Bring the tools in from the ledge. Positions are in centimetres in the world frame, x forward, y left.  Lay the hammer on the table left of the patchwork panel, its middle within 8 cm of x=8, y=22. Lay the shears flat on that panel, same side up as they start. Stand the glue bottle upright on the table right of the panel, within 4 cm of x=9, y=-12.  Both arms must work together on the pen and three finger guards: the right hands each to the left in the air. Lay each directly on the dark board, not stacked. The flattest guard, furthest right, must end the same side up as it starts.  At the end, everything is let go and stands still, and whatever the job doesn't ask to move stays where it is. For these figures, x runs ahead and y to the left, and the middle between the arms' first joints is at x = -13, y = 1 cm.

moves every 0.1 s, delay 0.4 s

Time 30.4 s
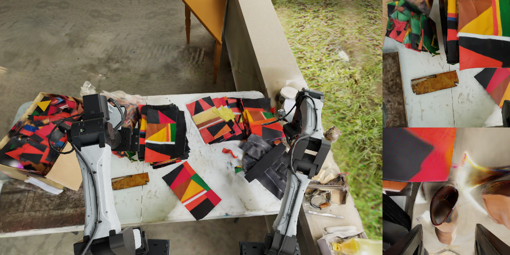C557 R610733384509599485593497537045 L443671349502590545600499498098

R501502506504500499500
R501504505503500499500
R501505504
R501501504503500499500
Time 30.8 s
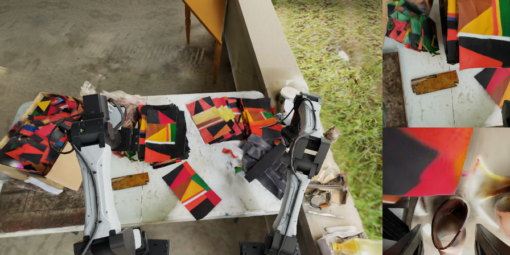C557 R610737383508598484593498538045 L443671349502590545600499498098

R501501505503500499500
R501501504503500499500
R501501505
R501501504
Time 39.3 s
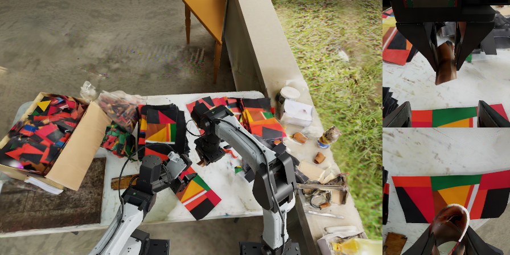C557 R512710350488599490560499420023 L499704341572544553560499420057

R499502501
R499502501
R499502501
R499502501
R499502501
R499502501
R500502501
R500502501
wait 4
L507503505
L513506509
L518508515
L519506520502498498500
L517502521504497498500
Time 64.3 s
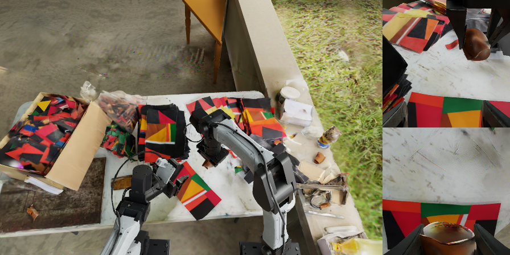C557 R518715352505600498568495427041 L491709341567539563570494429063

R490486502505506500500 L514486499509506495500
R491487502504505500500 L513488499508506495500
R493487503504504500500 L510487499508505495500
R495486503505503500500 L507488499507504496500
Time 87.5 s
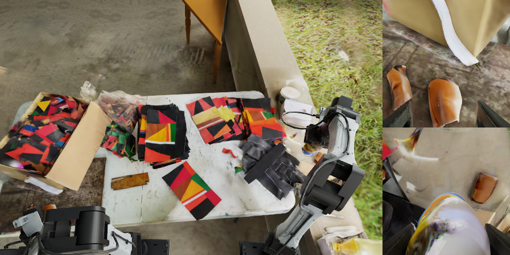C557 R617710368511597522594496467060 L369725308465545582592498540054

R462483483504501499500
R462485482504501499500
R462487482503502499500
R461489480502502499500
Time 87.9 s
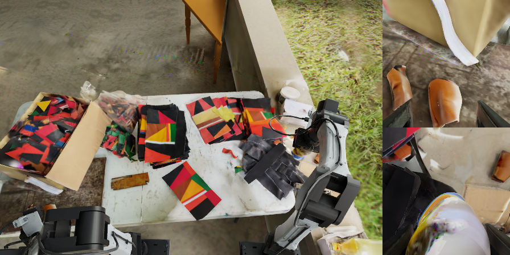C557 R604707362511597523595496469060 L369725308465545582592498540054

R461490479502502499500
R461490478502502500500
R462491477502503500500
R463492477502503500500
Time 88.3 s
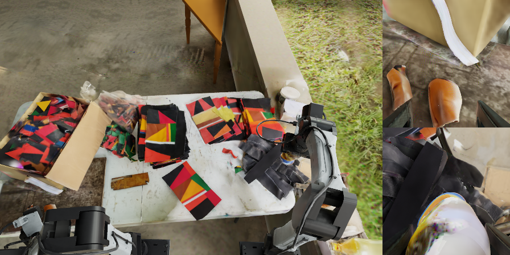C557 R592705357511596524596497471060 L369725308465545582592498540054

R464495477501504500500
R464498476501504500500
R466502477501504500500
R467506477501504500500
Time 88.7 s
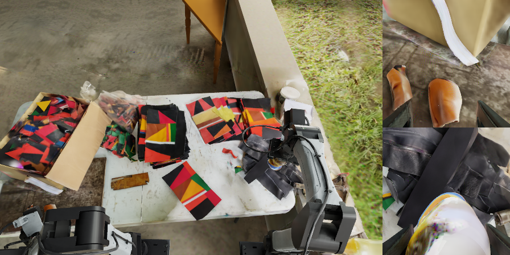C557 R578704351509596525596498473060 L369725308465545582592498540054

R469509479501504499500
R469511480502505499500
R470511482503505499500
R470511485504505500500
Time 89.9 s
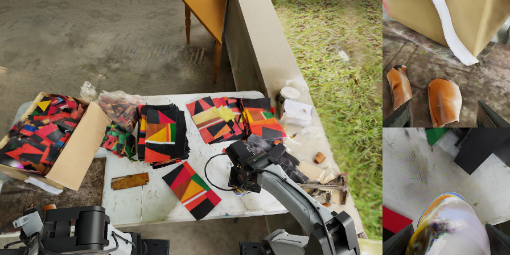C557 R545718331507597521597498475059 L369725308465545582592498540055

R501505505504501499500
R501505504503501498500
R502506503503501498500
R502507503503501498500
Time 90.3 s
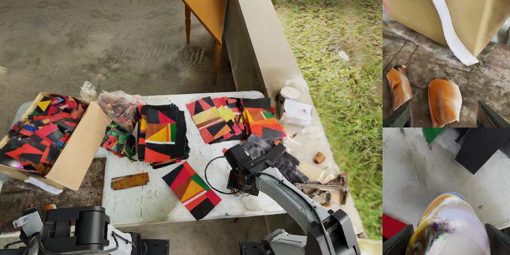C557 R545722331507597522596499473060 L369725308465545582592498540055

R502505502502501498500
R502501502502501498500
R502499503503501498500
R502498502503501498500
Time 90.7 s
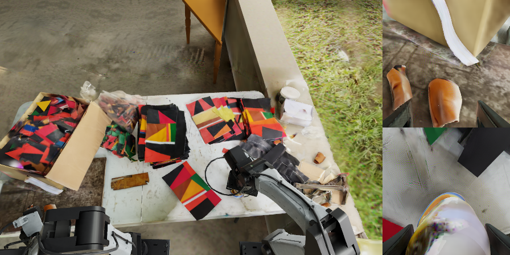C557 R545725331507597523596500473059 L369725308465545582592498540055

R502498502502501498500
R502498501502501498500
R502498501
R502498501
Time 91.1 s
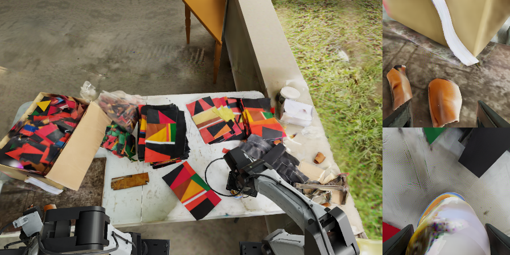C557 R545726332507597523596500473060 L369725308465545582592498540055

R501498501
hold
hold
hold
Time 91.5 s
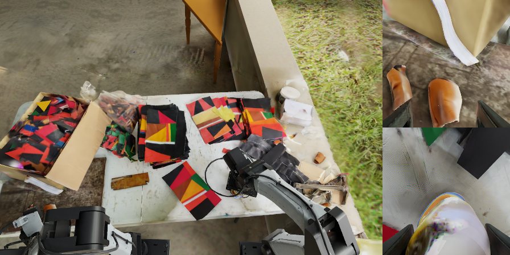C557 R545726332508597524596499472059 L369725308465545582592498540055

R500499500500500500526
R500499500500500500526
R500499500500500500516
hold
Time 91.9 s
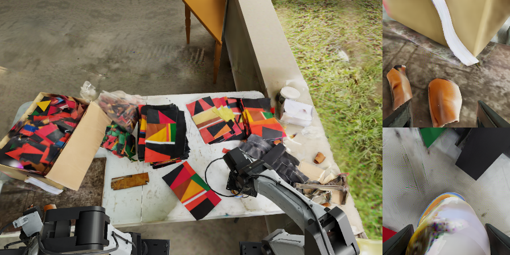C557 R546726332509596525596498472059 L369725308465545582592498540055

hold
hold
R499488499
R499475499
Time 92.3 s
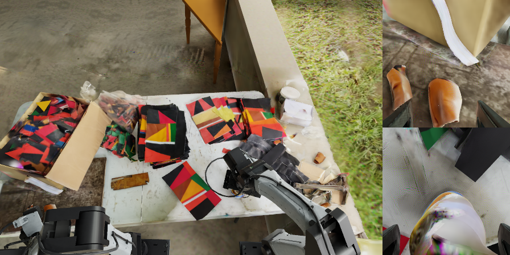C557 R546725332509596526596499471084 L369725308465545582592498540055

R499462499
R501458496
R506460492497500499494
R510463490495500499494
R523477494493502499488
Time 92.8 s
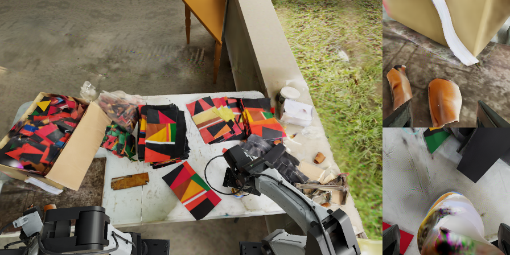C557 R545721334508596527596500472084 L369725308465545582592498540055

R534490500493504500488
R542501503492504500488
R540504505492502501489
R536504509493501503492
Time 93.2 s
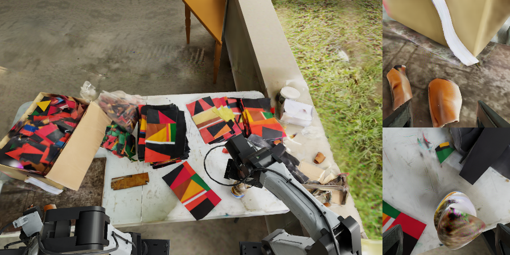C557 R545707335507595529596502471077 L369725308465545582592498540055

R534505511494500504500
R533508512494500504500
R533509513495499504500
R533509516496500504500
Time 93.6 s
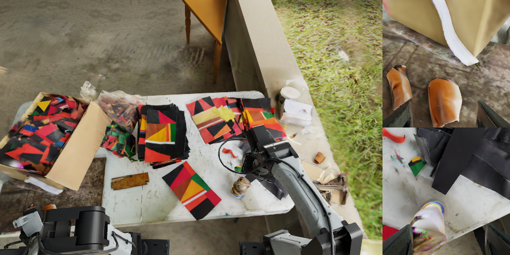C557 R559705338511596524592500461061 L369725308465545582592498540055

R533509518497500505500
R533509518498500505500
R534510518498500505500
R534510518498501505500
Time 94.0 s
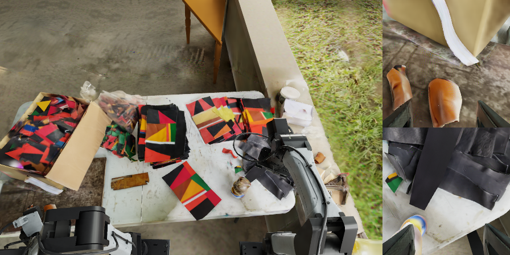C557 R571707342510598517589499455059 L369725308465545582592498540055

R534510518498501505500
R535511518498501505500
R535511517498502504500
R536511517498502504500
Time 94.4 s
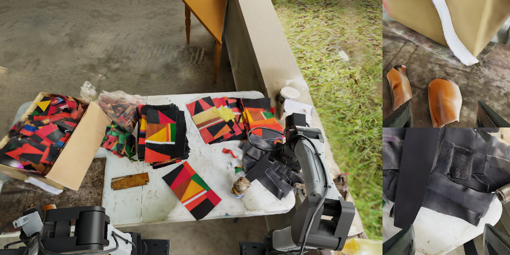C557 R583710347509599513587499450059 L369725308465545582592498540055

R535511516498502505500
R536512515498503505500
R536513513497503505500
R535514512496503506500
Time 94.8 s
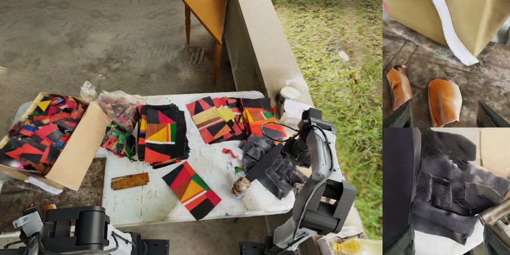C557 R596713352508599510583499445059 L369725308465545582592498540055

R534514511496503506500
R533514510496503507500
R533514508495504507500
R533515508495504507500
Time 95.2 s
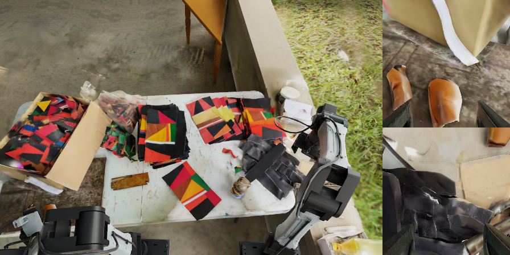C557 R609715359507599509580499440059 L369725308465545582592498540055

R531516506495504507500
R518514500495502507500
R515513498495502508500
R512512498495501508500
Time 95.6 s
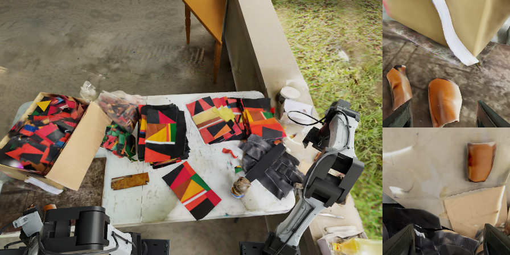C557 R622718366507600507576500435059 L369725308465545582592498540055

R515512500496502507500
R512514497495502507500
R508513495495501507500
R505512495496501507500
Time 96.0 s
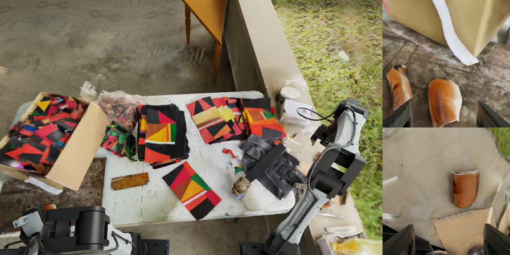C557 R631720369505600505573499432059 L369725308465545582592498540055

R504512494496501507500
R504512494496501507500
R505513494496501507500
R505513494496501507500
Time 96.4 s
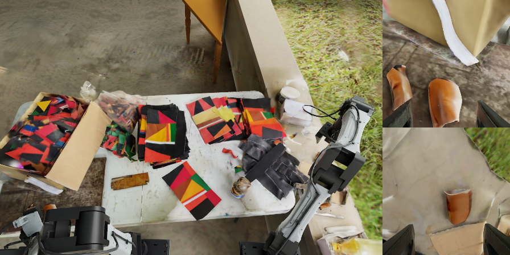C557 R636721372505600504571499430059 L369725308465545582592498540055

R502513493496501507500
R499512492496500506500
R496511491496500506500
R497510492497500506500
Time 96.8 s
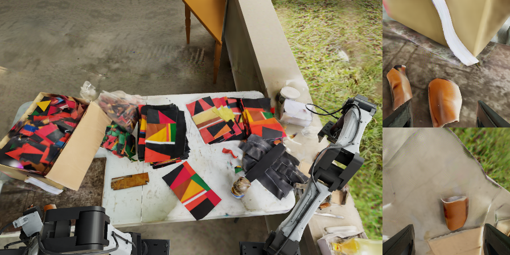C557 R639721373504600503571499429059 L369725308465545582592498540055

R497510493498500506500
R497510494498500506500
R498510495498500505500
R498508496498499504500
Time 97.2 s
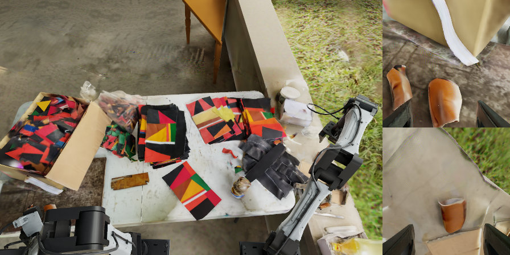C557 R640722373503600501570499429059 L369725308465545582592498540055

R499504499
hold
R500497501
hold
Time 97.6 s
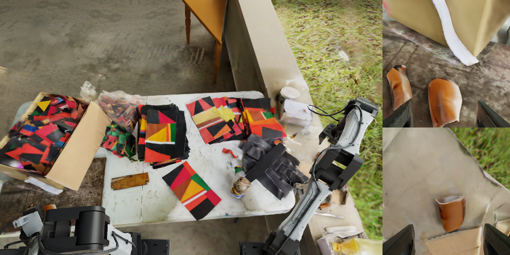C557 R639724371499600499570500428059 L369725308465545582592498540055

hold
hold
R500504495499500500500
R500508491497499502500
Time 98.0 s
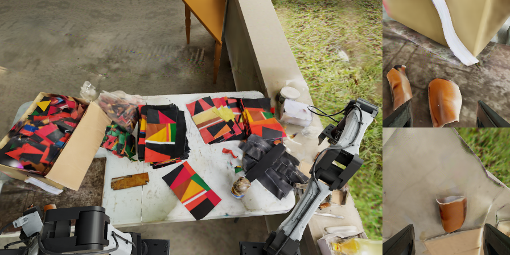C557 R639725371498600499570501429059 L369725308465545582592498540055

R500513490496499502500
R502510493497499501500
R501516495497499502500
R501519498
R501519499
R501521499
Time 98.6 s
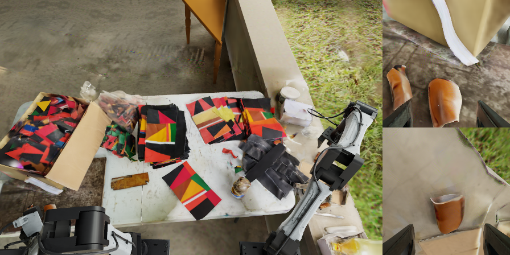C557 R639728369495600496571500429059 L369725308465545582592498540055

R502518501
R502518501
R503512501
R503510502
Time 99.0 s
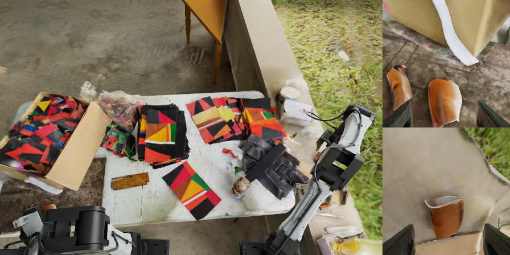C557 R638731368494600493571500430059 L369725308465545582592498540055

R503509502
R502511501
R502511501
R502508500
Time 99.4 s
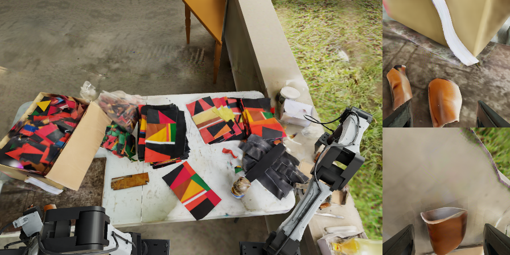C557 R638736368493599493571500430059 L369725308465545582592498540055

R502504501
R502503501
R501503501
R502503501
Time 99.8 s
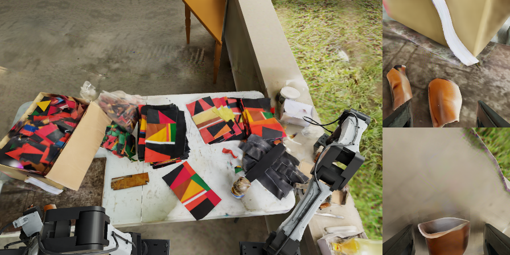C557 R638738368493599493572500430059 L369725308465545582592498540055

R502503501
R501503500
R500503500
R500503500
R500503500
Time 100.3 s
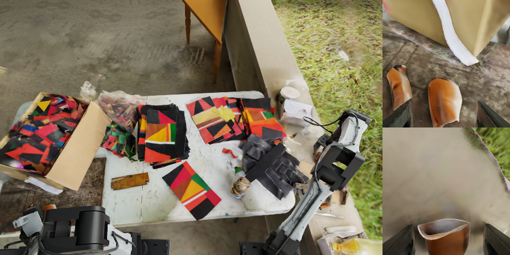C557 R638739368493599493571500430059 L369725308465545582592498540055

R500503500
R500503500499500499495
R500503500499500499495
R501503499499500499492
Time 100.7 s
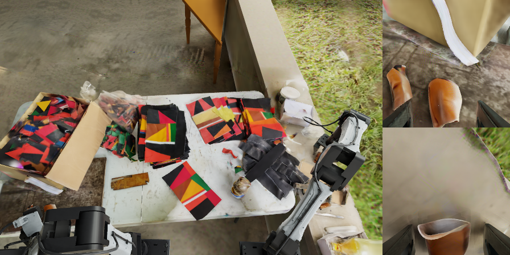C557 R638739368493600493571501430059 L369725308465545582592498540055

R501503499499500499492
R501502499499500499492
R501502499499500499492
R501502498498500499492
R501503498498500499492
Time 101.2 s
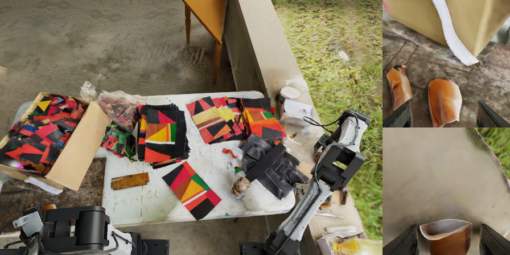C557 R638739368492600494571501430051 L369725308465545582592498540055

R500502498498500500492
R501502498498500500492
R501502498498500499492
R501502499499500499492
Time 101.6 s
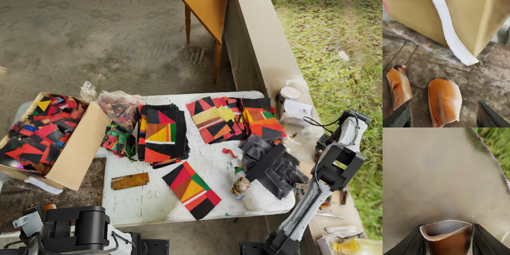C557 R638739368493600495571501430040 L369725308465545582592498540055

R501502499499500500492
R501503498499501500495
R501502499499501500506
R501502499
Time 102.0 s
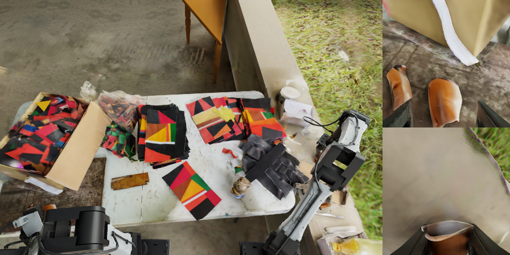C557 R638739368493600495571501430034 L369725308465545582592498540055

R501502499
R501502499
R501502499
R501502499
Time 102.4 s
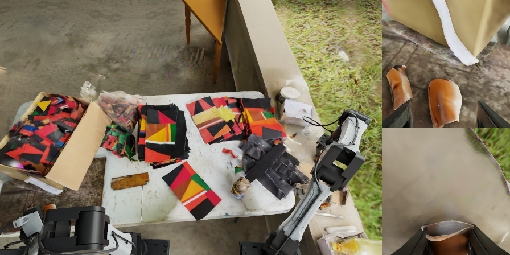C557 R638739368493600495572501430034 L369725308465545582592498540055

R500502499
R500502499
R500502499
R500489499500500499500 L512497504499503500500
R500476499501500498500 L524494507499505500500
R497463499503500498500 L535491509498508500500
R491451501505500498500 L541487511497509500500
R478450500506501499500 L543487513497510500500
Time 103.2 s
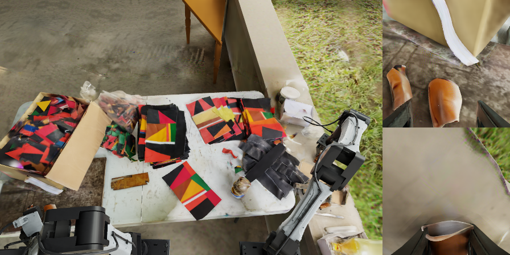C557 R639739368494600494571500430034 L369725308465545582592498540055

R468446500506501499500 L546490514497511499500
R457448500507501499500 L547492513497510498500
R451454503507501499500 L547493512497510498500
R449464503507501500500 L547493512497510498500
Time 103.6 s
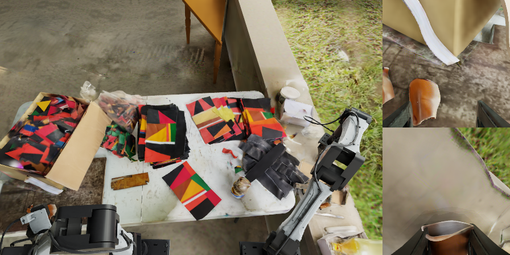C557 R639736367496600491571497430034 L377723310469547583594500535055

R453469504507502500500 L547494512497510498500
R455470504508503500500 L547494512496510497500
R455469504509503500500 L547495512496510497500
R453468503509503500500 L546495512496509497500
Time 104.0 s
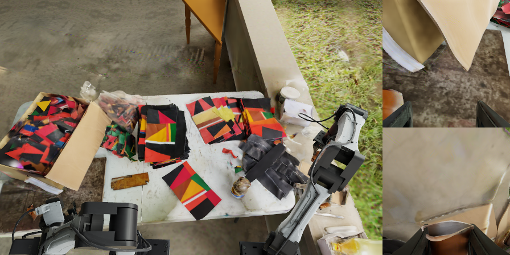C557 R628727364496599490571496429034 L389719314477548585597501526055

R452468503509503500500 L546496512496509497500
R451469503509503501500 L545496512496508496500
R450471502508503501500 L543496511496508496500
R450472501508503502500 L543497511495507495500
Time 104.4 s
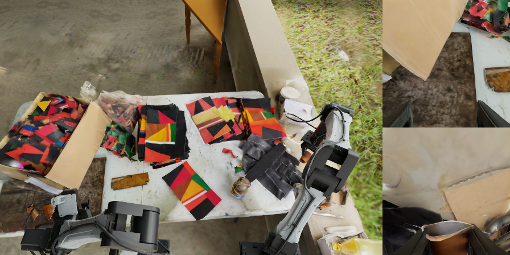C557 R614724362497599489570494429034 L403715320487550585599503514055

R450472499507504503500 L542498511495506494500
R450472498507504503500 L541499511495505494500
R449473497507504503500 L539499511495504494500
R448473495506504504500 L537499511494504495500
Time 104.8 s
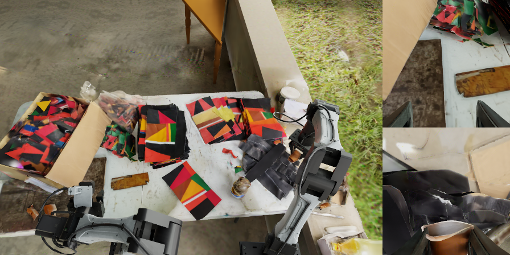C557 R602720362499599490569493428034 L415712324494552585600505503055

R448473494506504504500 L535499511494503495500
R448474492505504505500 L533499511495503496500
R448474490504504505500 L531498511495502497500
R448475489504504505500 L529497511496502498500
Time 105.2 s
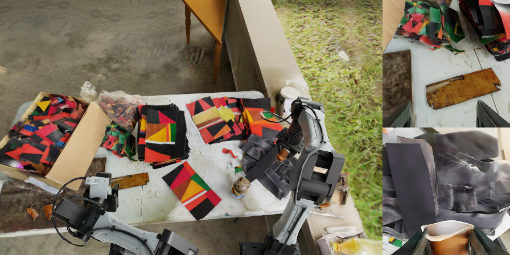C557 R589717361500600491568494427034 L429710330505555584600505491055

R449475488504505505500 L527496512497502498500
R449475487503505505500 L526494512499502499500
R450474486503505506500 L526492513501502500500
R450475486503504506500 L527490513503504500500
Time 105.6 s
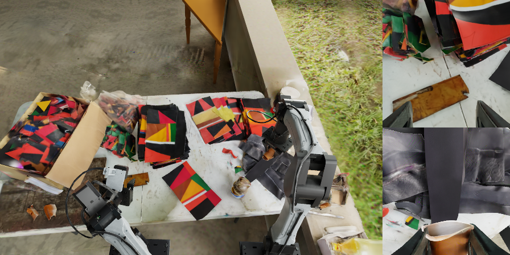C557 R575714361500600492567494426034 L443709334517558580598501479055

R450473487503504506500 L527490514504504499500
R450474488504505506500 L527490513505505499500
R450476489504505506500 L529491513506507498500
R450481489504505506500 L531492512506508497500
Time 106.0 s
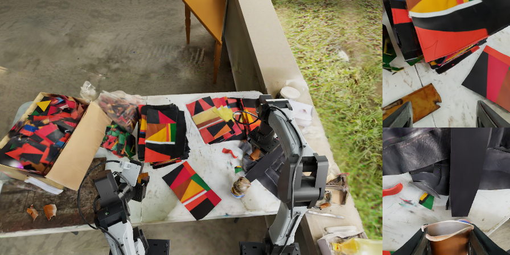C557 R561712359500600492566493425034 L456708337528560575594498467055

R451484489504505506500 L532492511507510497500
R451487490503505507500 L534491509509512496500
R451489492503505507500 L535491507511513495500
R450491493503505507500 L537490506512514494500
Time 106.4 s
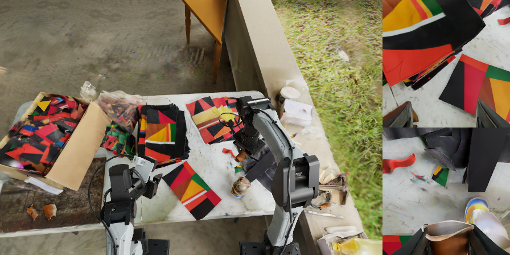C557 R548710357501600492565493424034 L467707339538558572589496455055

R451493494503504507500 L538488505512515493500
R463493495502504506500 L528486506511511494500
R467491496502504507500 L526485505511511494500
R470490497502503507500 L524485504511510494500
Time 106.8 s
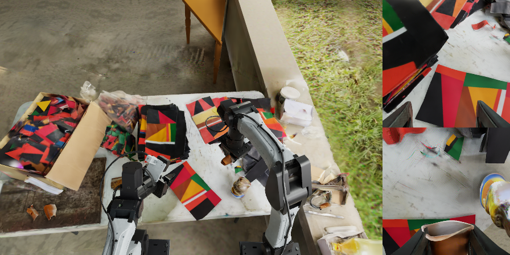C557 R534710354500600492563494423034 L479708340551554567581495442055

R469490496502502507500 L525487502510511494500
R470490495501501506500 L522489502508509494500
R474490495501501506500 L518488503508508495500
R478489495501501506500 L516487502508507495500
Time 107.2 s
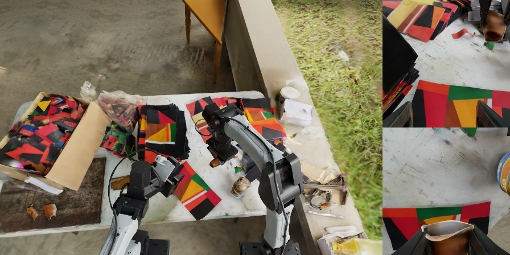C557 R524712353500600493561494421034 L489707340563548562572496430055

R481489494501501506500 L514488501507506496500
R481488494501501507500 L513489501507506496500
R481489495501501507500 L512490501506505496500
R481489495501500507500 L512492501506505496500
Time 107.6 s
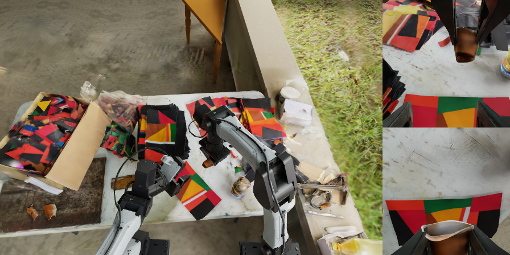C557 R518713352500600494560495420034 L494708341568545558566496425055

R482488495501500506500 L510491500506504497500
R485488495501499506500 L507491500505503497500
R488487495501499506500 L505491500505502497500
R490487495500499506500 L504492500504502498500
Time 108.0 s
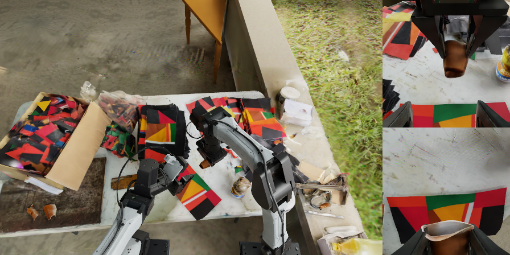C557 R515714352500600494559495419034 L497707341572542555562497422055

R490487495500499506500 L503493500504501498500
R490487495500499506500 L503493500503501498500
R493489494500499505500 L503494500503501498500
R495491494500500503500 L502495500
